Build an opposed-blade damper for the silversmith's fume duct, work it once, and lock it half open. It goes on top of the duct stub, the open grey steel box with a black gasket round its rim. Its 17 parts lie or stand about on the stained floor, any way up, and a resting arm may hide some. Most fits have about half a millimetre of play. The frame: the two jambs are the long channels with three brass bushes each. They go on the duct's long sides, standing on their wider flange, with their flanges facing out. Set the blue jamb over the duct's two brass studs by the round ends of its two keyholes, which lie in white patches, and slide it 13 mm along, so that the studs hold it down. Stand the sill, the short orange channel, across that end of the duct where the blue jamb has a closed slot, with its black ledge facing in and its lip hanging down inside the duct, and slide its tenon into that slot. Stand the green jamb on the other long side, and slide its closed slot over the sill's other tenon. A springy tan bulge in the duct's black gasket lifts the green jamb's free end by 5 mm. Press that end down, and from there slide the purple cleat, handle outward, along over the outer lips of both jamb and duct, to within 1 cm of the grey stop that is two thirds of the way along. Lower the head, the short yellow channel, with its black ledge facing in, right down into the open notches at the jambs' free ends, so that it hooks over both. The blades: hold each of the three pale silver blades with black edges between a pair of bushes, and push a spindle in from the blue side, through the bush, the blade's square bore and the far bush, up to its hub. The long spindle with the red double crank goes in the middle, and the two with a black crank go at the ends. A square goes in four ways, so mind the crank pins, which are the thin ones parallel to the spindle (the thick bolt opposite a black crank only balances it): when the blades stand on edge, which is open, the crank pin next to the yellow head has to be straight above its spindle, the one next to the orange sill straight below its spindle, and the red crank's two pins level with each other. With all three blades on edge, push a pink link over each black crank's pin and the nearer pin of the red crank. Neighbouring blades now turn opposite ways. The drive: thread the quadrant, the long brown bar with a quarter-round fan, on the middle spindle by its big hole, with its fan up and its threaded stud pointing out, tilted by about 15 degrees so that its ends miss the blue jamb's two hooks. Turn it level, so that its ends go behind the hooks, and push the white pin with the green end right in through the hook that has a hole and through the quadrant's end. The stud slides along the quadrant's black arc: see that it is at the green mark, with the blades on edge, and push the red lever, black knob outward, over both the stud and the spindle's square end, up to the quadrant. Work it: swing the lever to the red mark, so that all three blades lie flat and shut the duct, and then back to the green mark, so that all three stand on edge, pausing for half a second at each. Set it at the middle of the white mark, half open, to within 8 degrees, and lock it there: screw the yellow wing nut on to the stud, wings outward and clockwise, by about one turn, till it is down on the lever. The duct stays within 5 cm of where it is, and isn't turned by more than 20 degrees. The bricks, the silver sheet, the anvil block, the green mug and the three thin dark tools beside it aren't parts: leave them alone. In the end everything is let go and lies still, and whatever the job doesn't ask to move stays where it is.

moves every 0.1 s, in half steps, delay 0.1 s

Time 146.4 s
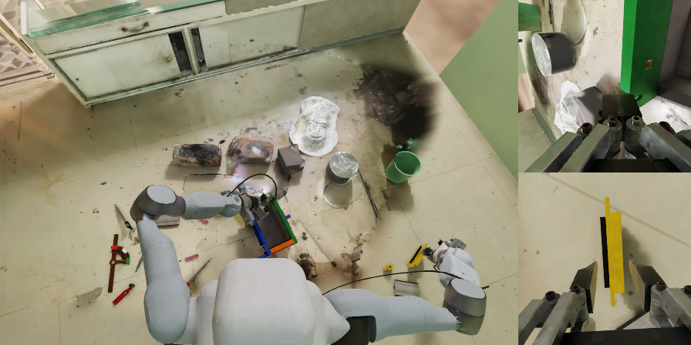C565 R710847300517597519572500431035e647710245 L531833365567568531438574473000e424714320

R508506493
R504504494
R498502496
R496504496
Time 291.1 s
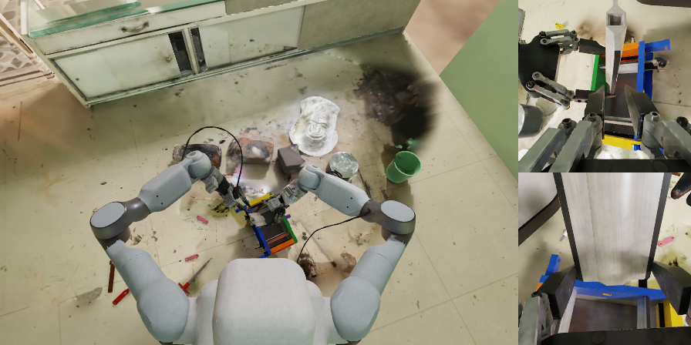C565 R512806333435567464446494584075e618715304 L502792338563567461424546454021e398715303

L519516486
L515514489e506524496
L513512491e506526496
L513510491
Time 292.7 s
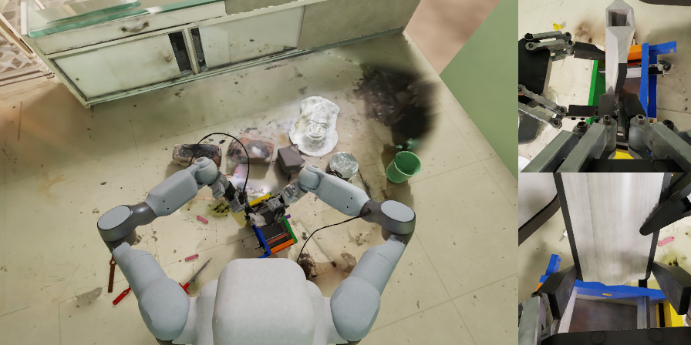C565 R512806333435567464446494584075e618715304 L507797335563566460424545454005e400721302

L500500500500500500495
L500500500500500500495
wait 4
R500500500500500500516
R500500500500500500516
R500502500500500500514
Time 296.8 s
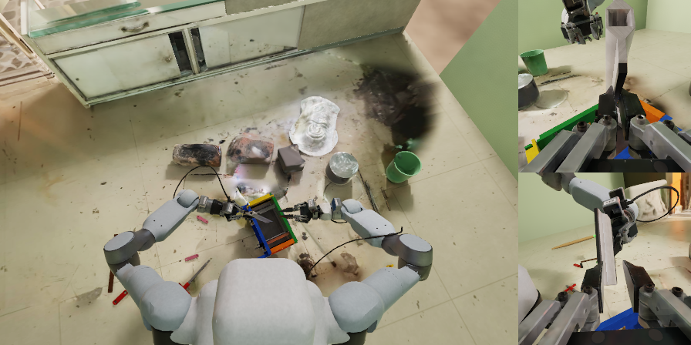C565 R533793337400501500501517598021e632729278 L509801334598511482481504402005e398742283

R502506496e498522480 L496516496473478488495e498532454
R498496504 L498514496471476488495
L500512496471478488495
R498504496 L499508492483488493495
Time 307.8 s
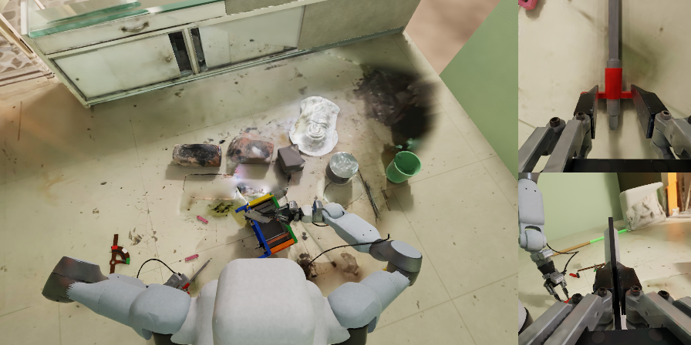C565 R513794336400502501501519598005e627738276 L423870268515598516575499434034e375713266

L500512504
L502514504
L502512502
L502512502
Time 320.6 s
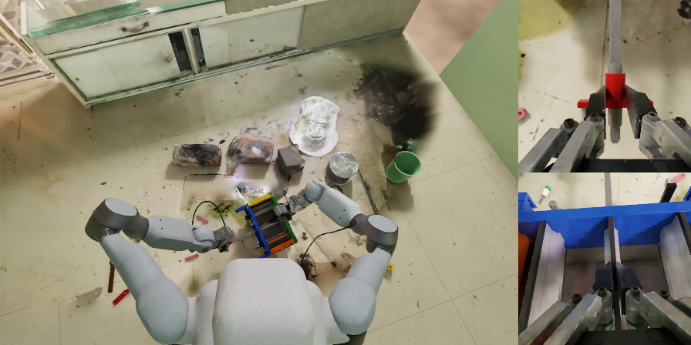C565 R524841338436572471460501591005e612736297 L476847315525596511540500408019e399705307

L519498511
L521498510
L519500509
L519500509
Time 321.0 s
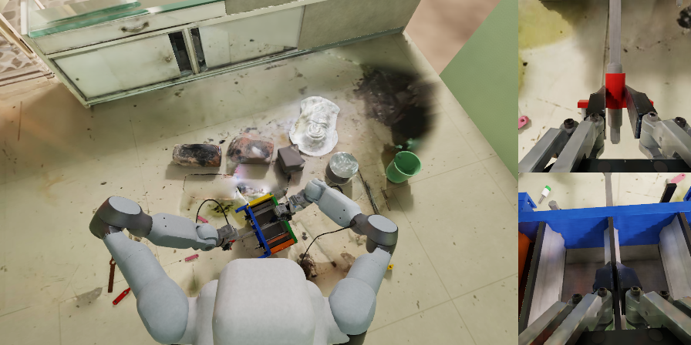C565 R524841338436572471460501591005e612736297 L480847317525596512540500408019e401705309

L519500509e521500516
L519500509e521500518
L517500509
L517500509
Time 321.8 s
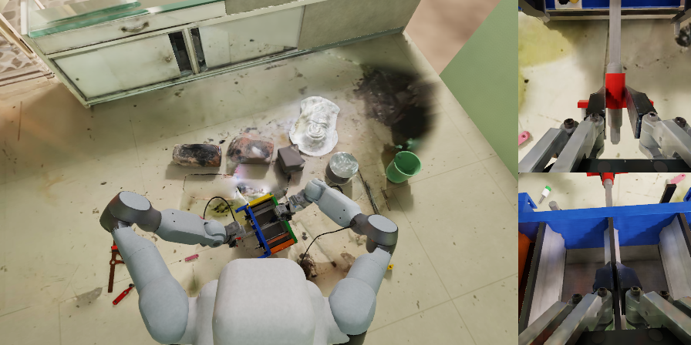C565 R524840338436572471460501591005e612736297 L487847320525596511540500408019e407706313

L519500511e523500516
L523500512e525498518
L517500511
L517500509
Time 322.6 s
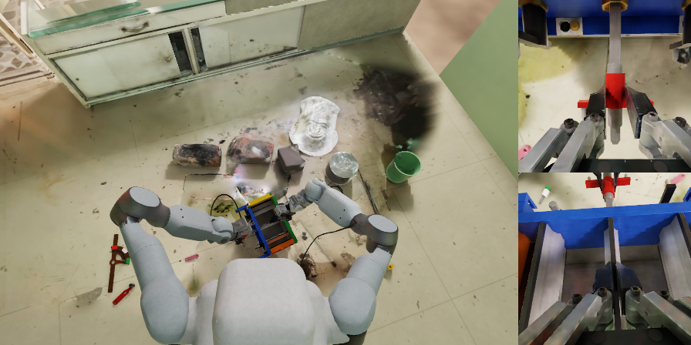C565 R524840338436572471460501591005e612736297 L494847324525596511540500408019e414707317

L519502509e525498514
L517500509
L517500509
L517500511
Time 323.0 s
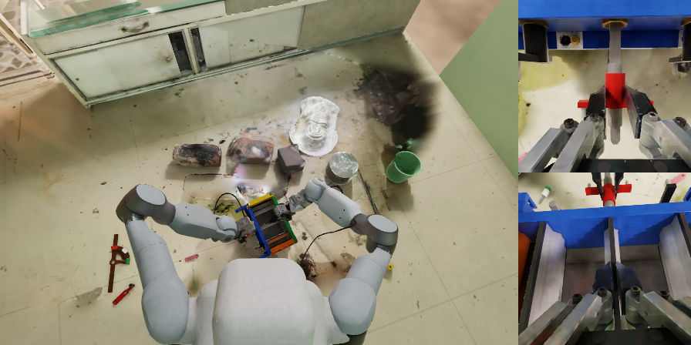C565 R524840338436572471460501591005e612736297 L498847325525596511540500408019e417707319

L519502511
L519502511
L519500509e525498512
L519500509e525496512
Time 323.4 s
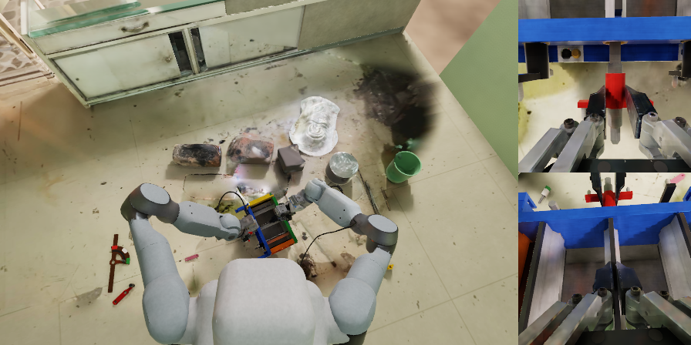C565 R524840338436572471460501591005e612736297 L501848327525596511540500408019e421708320

L517498511
L517498511
L519496511
L521496510
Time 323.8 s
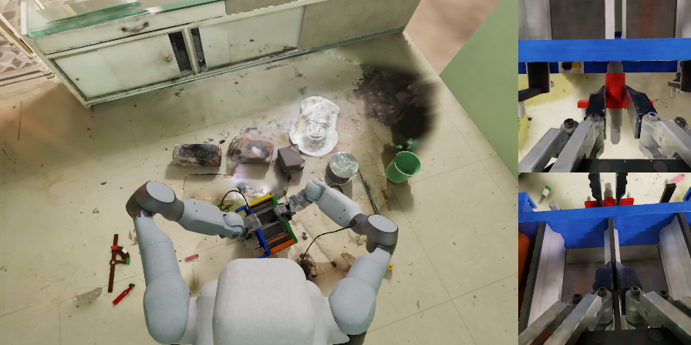C565 R524840338436572471460501591005e612736297 L504847328525596511540501408019e424707322

L521496510
L523496512e525494510
L519496511e523492510
L515496511
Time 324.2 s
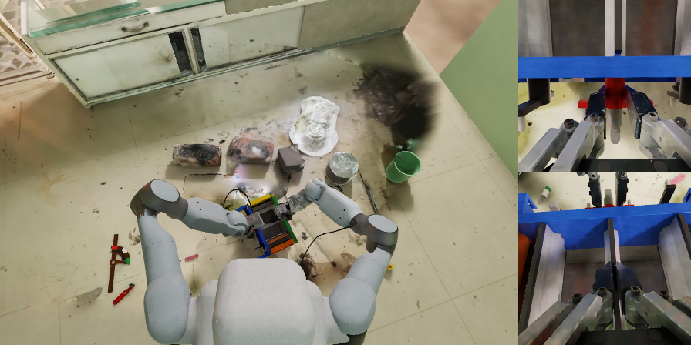C565 R524840338436572471460501591005e612736297 L507847329525596511540500408019e427707323

L515496511
L513494509
L513494509
L508498505
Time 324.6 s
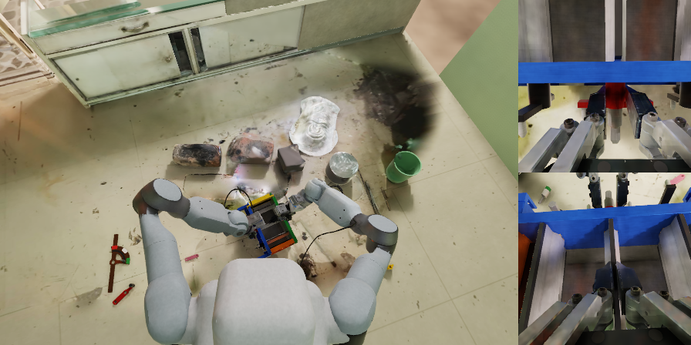C565 R524840338436572471460501591005e612736297 L507848329524596511540500408019e428706324

L502500504
L502500504
L504500504
L504500504
L504500504
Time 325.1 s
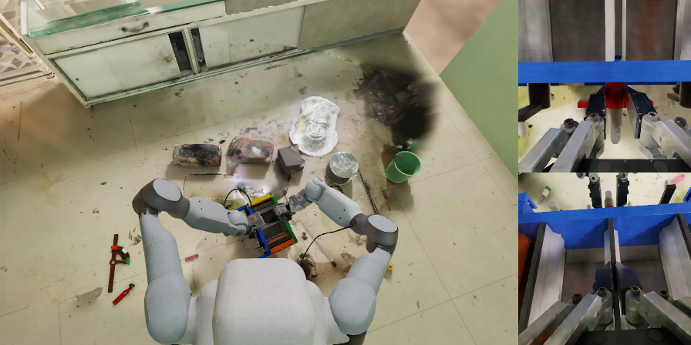C565 R524840338436572471460501591005e612736297 L507848329525596511540500408019e428706324

L504500504
L504500504
L504500504
L504500504
L504500504
R500500500 L504500504
R500498500 L504500504
L504500504
L504500504
L504500504
L504500504
L504500504
L504500504
L504500504
L504500504
R500500500500500500514 L502500502500500500514
R500500500500500500514 L500500500500500500514
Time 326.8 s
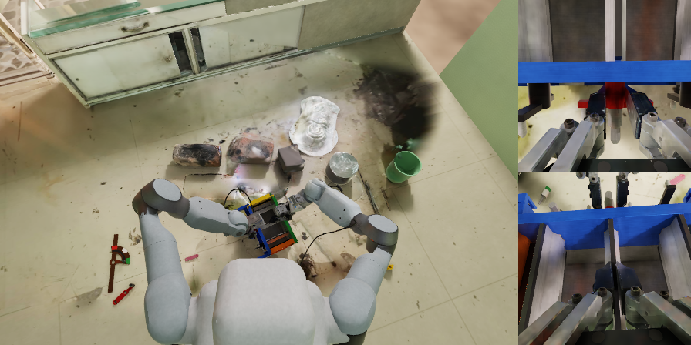C565 R524840338436572471460501591008e612736297 L507848330525596511540500408020e428706324

R500500500500500500511 L500500500500500500512
hold
R504496502 L496494498
R510490503 L494486496
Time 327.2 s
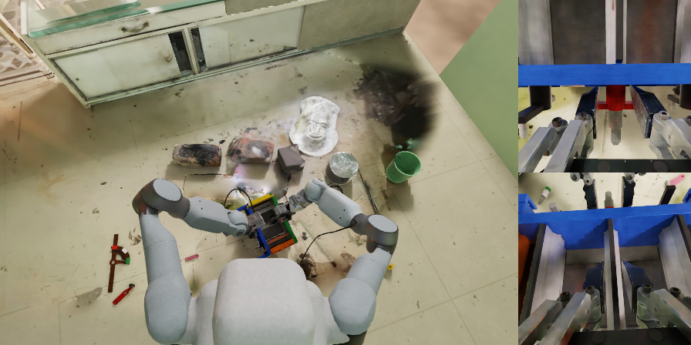C565 R524840338436572471459501591019e613735297 L507847330525596511540500408032e427705324

R519478511 L490470495
R525470514 L487460493
R530460520 L483440493
R534458519 L481426491
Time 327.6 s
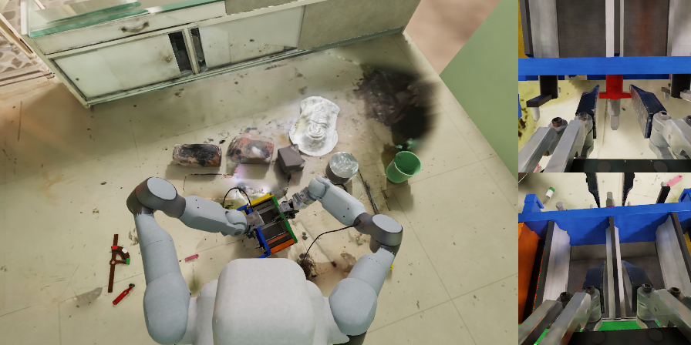C565 R529835339437572471459501591019e615733297 L505839329524596511540500408032e424700323

R519472515 L463454485498502504500e480444496
R505490508 L446488476496502506500e486462495
L432516471496502506500
L434520473496502506500
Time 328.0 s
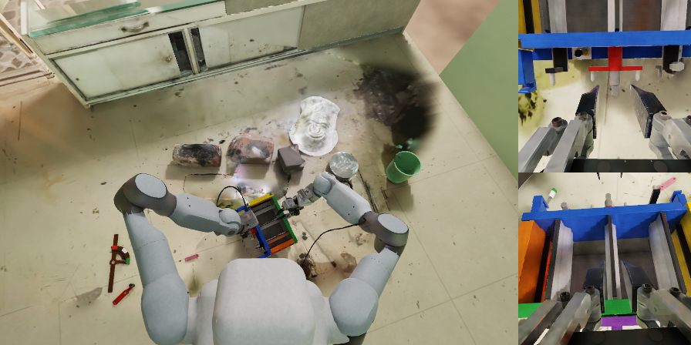C565 R532832341437572472460501592019e617730297 L496834326522597510539501408032e420693322

L434524471494502506500
L436524475496502506500
L434526475496500506500
L436526473496502506500
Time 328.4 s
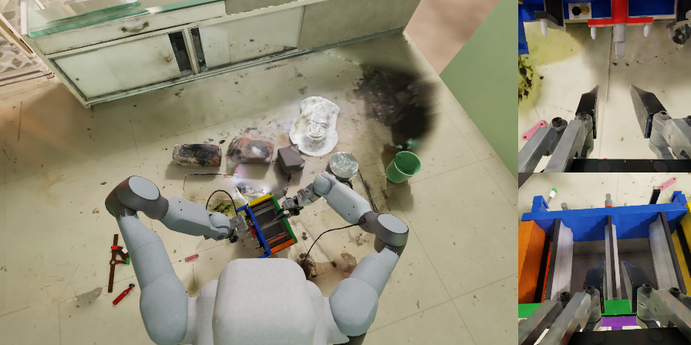C565 R532831341436572471460501591019e617730297 L483839322518598508538501407032e415692319

L436526473496502506500e485498491
L436526471496500506500
L434526473496502506500
L436526473494502506500
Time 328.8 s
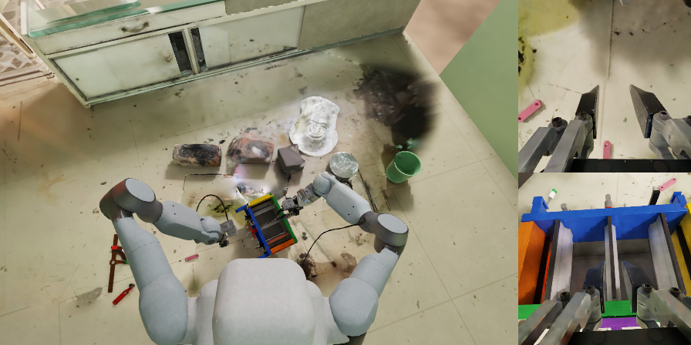C565 R532831341436572471460501591019e617731297 L471844317514599507536501407032e412692318

L434526475494500506500
L434526477496500506500
L432528475496500506500
L434528473496502506500
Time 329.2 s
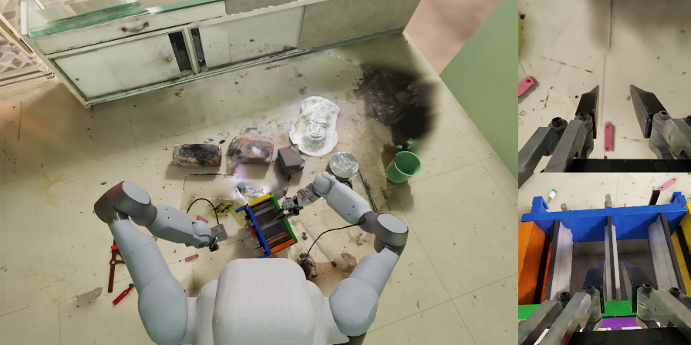C565 R532831341436572471460501591019e617731297 L459849313510599504535500406032e409693315

L434526475496502506500
L434526473496500506500
L436526475496500506500
L440524475496502506500
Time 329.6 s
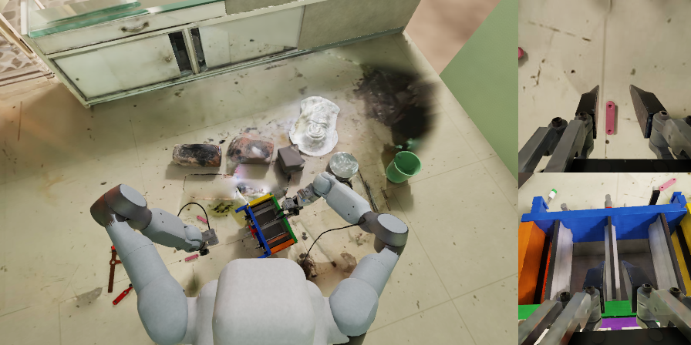C565 R532831341436572471460501591019e617731297 L446854308506600502534500406032e406695314

L446520480
L450520480496500504500e481510485
L454518481
L463516485498500504500
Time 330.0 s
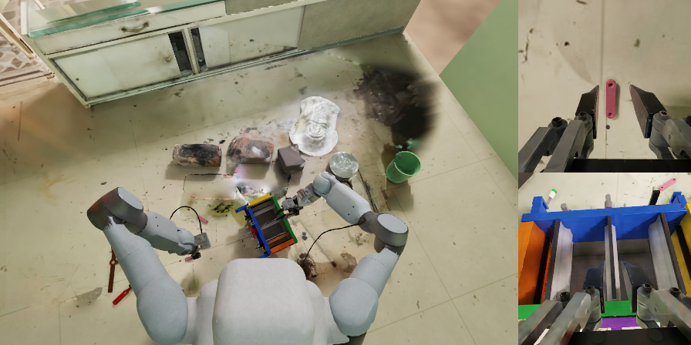C565 R532831341436572471460501591019e617731297 L437857305504600501533500406032e403696312

L467512487
L469512486498500504500
L477508490
L483508491
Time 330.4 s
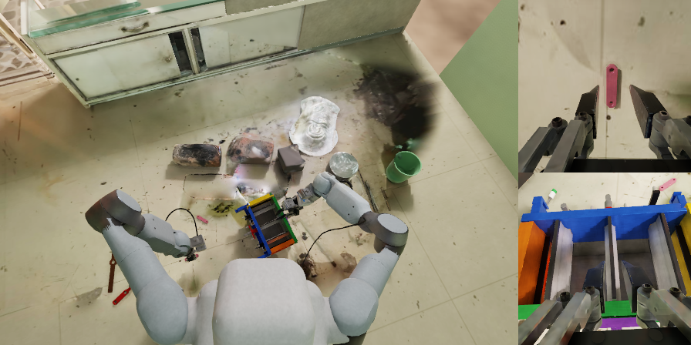C565 R532831341436572471460501591019e617731297 L432859304502600501533500406032e402697311

L481508491
L481506489
L483506491498500502500
L485506491
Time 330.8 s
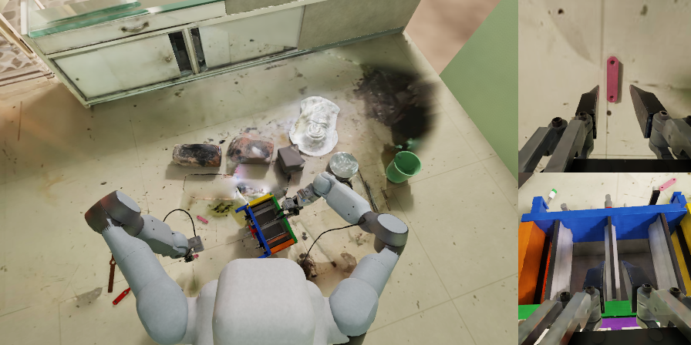C565 R532831341436572471460501591019e617731297 L430860303501600501533500406032e402698310

L487504491
L487504491498502502500
L485506491
L489506493
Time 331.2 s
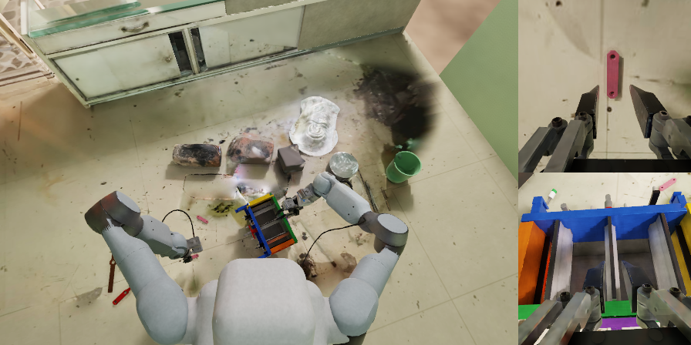C565 R532831341436572471460501591019e617731297 L428861302500600500532500405032e402698310

L493504492
L498502494
L498500494
L498500496
L498500496
L498500496
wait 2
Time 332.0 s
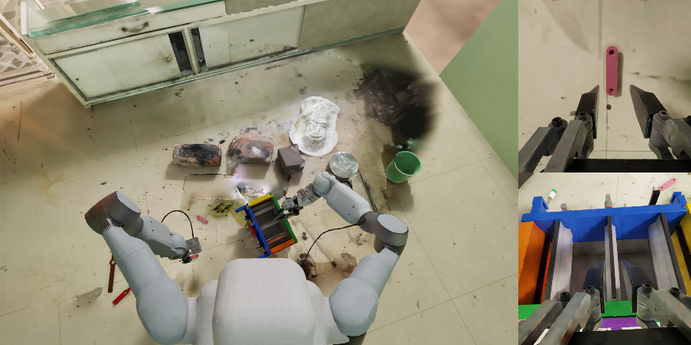C565 R532831341436572471460501591019e617731297 L427861302500600500532500405032e401699310

hold
L500506500
L500512500
L500516502
L502516504
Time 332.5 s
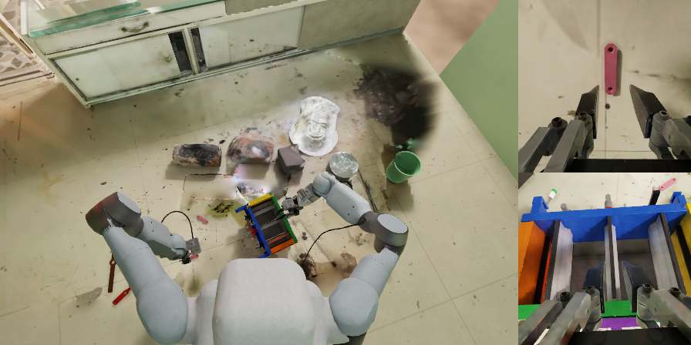C565 R532831341436572471460501591019e617731297 L426863301500600499532500405032e402700310

L502514504
L504514504
L504514504
L504516504
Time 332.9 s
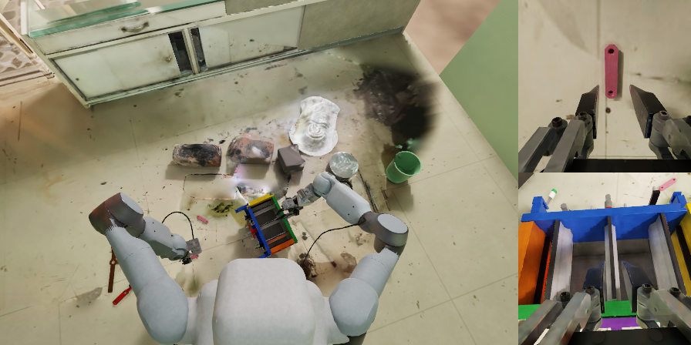C565 R532831341436572471460501591019e617731297 L427866301500600499532500405032e403703310

L502516504
L502516504
L502514504
L504516504
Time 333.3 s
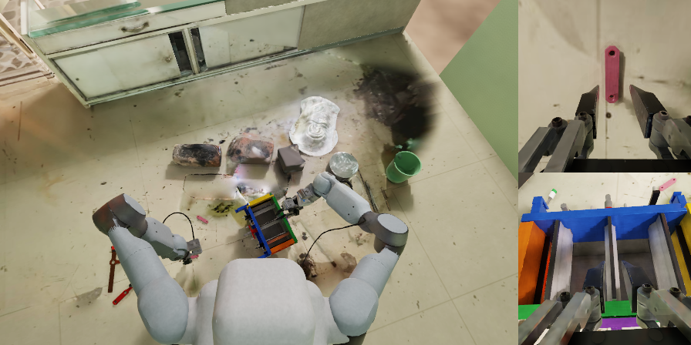C565 R532831341436572471460501591019e617731297 L426869301500600499532500405032e403705311

L504510504
L502510504
L502512504
L504512504
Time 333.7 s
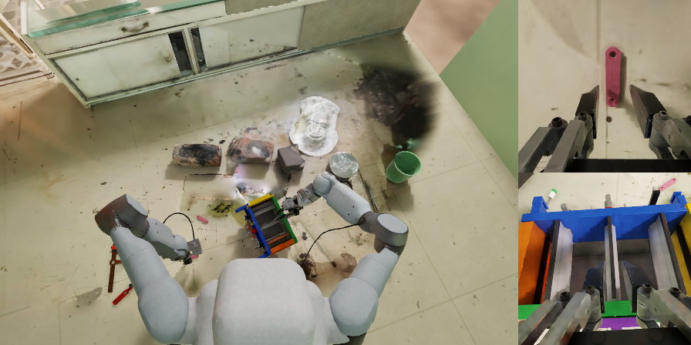C565 R532831341436572471460501591019e617731297 L426871301500600500532500405032e404707311

L504512504
L504514504
L502514504
L504514504
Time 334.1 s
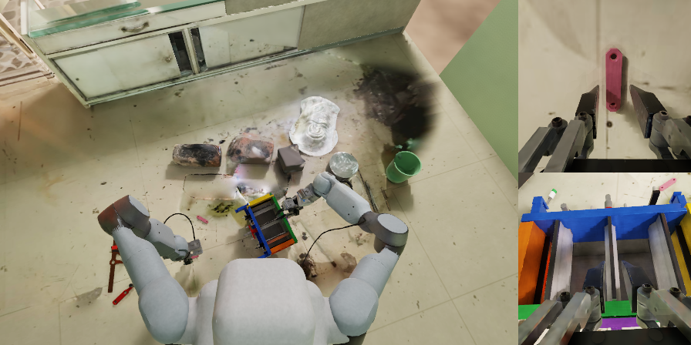C565 R532831341436572471460501591019e617731297 L426873301500600499532500405032e405709311

L504508504
L504504502
L504502504
L504502504
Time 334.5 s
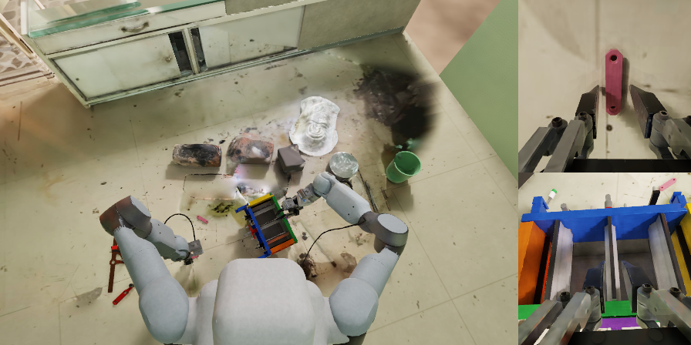C565 R532831341436572471460501591019e617731297 L427874301500600499532500405032e406710311

L504500504
L504500504
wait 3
L500500502498498500474
L500500500498498500474
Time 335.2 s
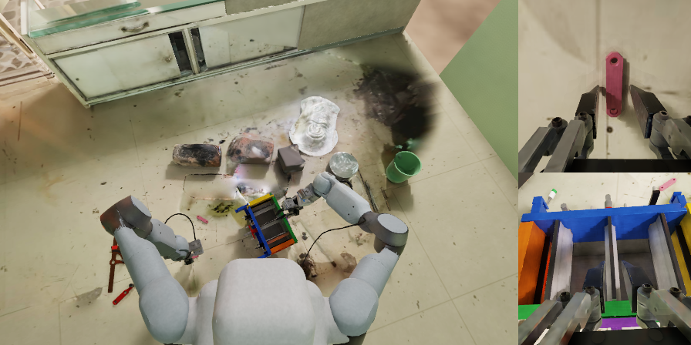C565 R532831341436572471460501591019e617731297 L427874301500600499533499406024e406710311

L498500502500500500482
L498500500500500500491
L498500500500500500491
L498500500500500500491
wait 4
L500490500
L500480500
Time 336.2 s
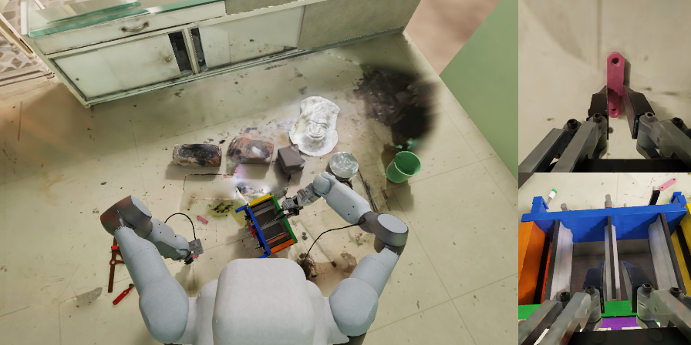C565 R532831341436572471460501591019e617731297 L427874302500600499533499405016e405709311

L502460498
L502448496
L504438498
L504434496
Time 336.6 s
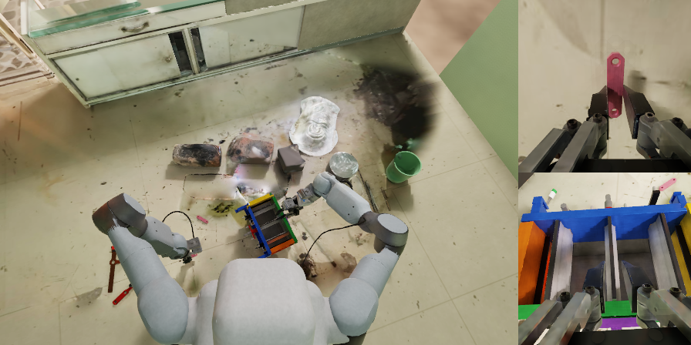C565 R532831341436572471460501591019e617731297 L426864302500600499533499405016e403702310

L504458498
L504486496
L504498496
L502500496
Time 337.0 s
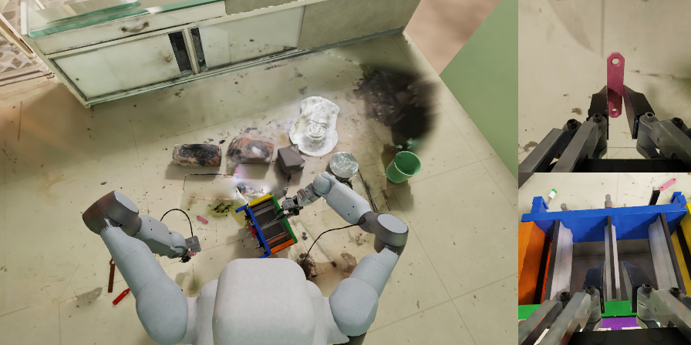C565 R532831341436572471460501591019e619729296 L427859302500600499533499405016e400696309

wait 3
R497486488511498491500 L524494500499492486490
R494472474523494484500 L548490504498486470490
R487456463527490484500 L555486510497482464490
R481456457527490484500 L553486516497482466490
R483458459527490484500 L553486514497482466490
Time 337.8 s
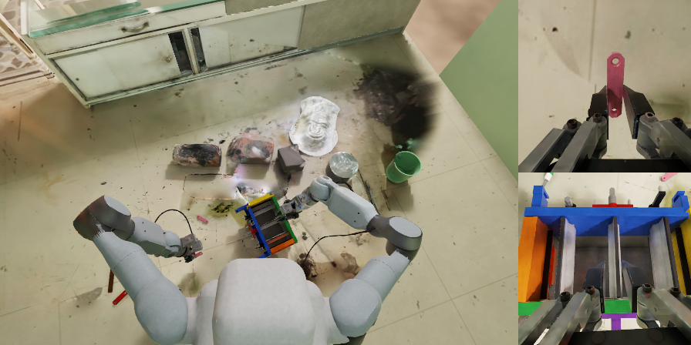C565 R532826337448584484456490589019e626723292 L438857302523597498542488410016e395696304

R483458457527490484500 L555488512497482466490
R485458459529490482500 L553488510497482466490
R485458457527490482500 L553488512497482466490
R483458457527490484500 L551488510497482466490
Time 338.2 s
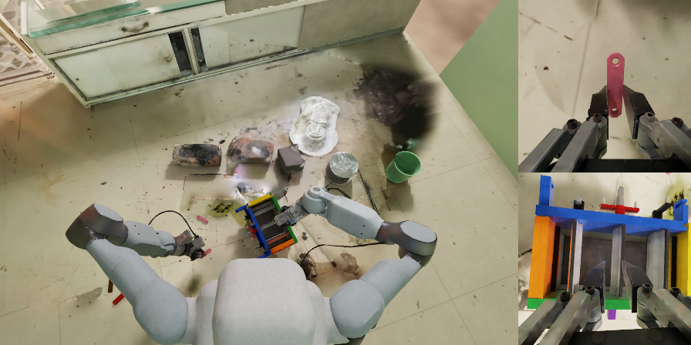C565 R530819331461592499449480584019e631718288 L450853304547588500548474416016e390700299

R485460461527492484500 L553488510497482466490
R485460459527492482500 L553490508497482464490
R485460459527490482500 L553490510497482464490
R485474467513492491500 L549492508495482466490
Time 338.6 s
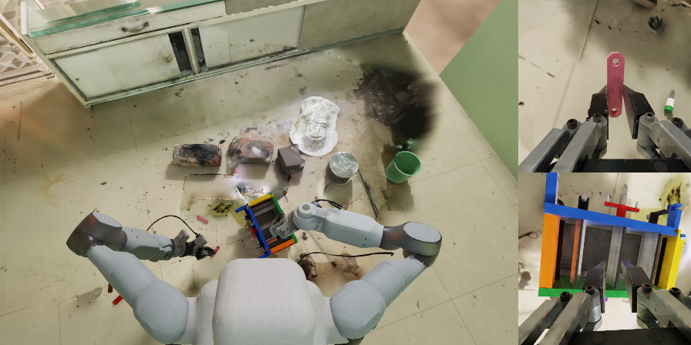C565 R529811326474595516442471576019e632715288 L462850306568573506550460423016e389707295

R490490481 L551490510495484466490
L551490508497484466490
L553490510497484466490
L555490506497484466490e506566467
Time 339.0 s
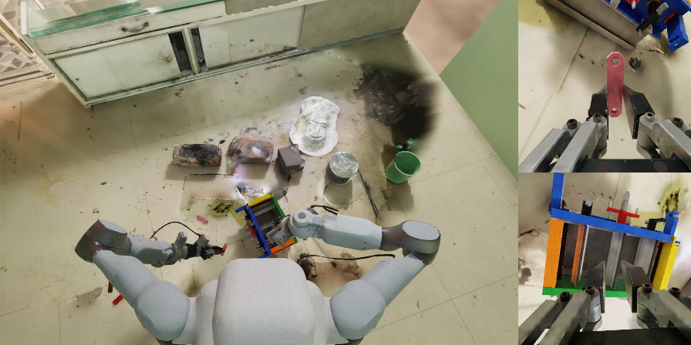C565 R527810324473595517441470575019e631714289 L473847307583554513547445431016e390718291

L557490508497482466490e507570463
L553488510497480466490
Re501510492 L553490508497484466490
Re501512492 L555490508497484464490
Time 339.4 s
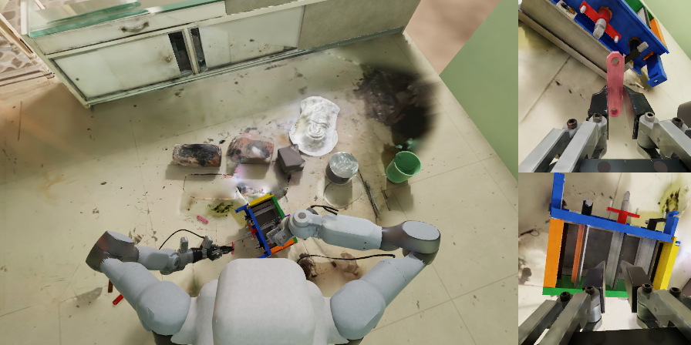C565 R528810323474595517440471575019e631715289 L485843309592532523540433437016e392732285

L555490508497482466490e529580454
L551494506498484468490e528576448
L547494508498484468490
L539504509498486474490
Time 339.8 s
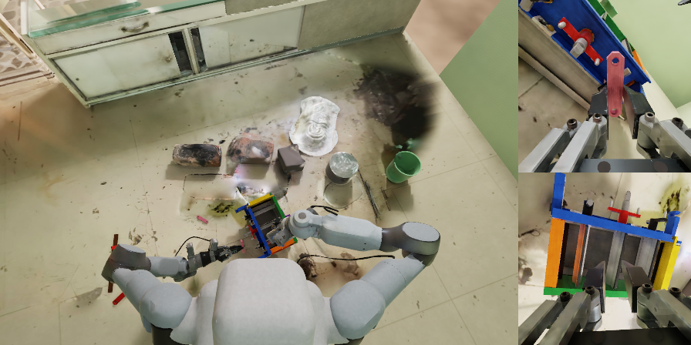C565 R527810323474595517441471575019e631715288 L495840311594510533529423443016e399746278

L535514505498488478490
L518524505499492488490
L508530503e530538468
Re501512492 L496520506500498500490e512522473
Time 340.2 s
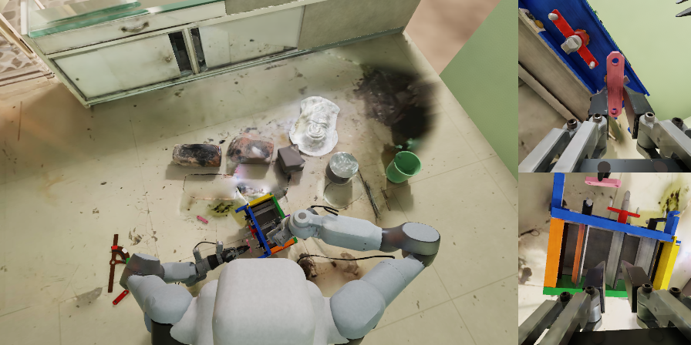C565 R527810323474595517441470575019e631716288 L500844311593501538523420445016e407757273

Re501514490 L499516508
L504514502
L504512502
L504510504
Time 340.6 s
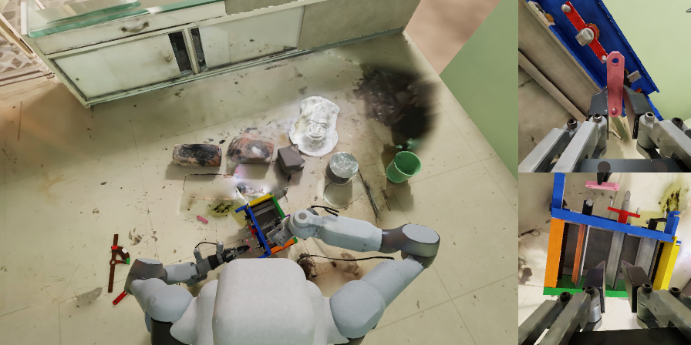C565 R527810323474595517441470575019e632717287 L500847312592501539524420445016e409760270

L508510505e515516485
L508508505e511514483
L507508508
L509506507
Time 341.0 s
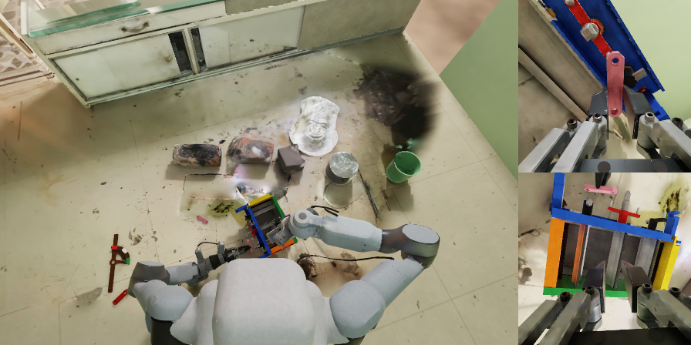C565 R527810323474595517441470575019e632718287 L502848313592501539524420445016e411762268

L508504503
Re501510492 L504502502
Re501510492
hold
